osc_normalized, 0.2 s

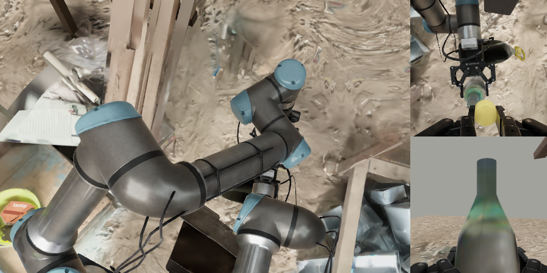R 715 8 241, 97 25 0, 25 -97 0, 75. L 683 25 459, 0 -1 -100, -17 99 -1, 31. Camera 156 -6 1675, 30 15 -94, 45 -89 0

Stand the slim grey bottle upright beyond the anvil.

[0.000, 0.000, 0.000, 0.000, 0.000, 0.000, 0.20, 0.012, -0.014, -0.001, 0.000, 0.000, 0.000, 0.99]
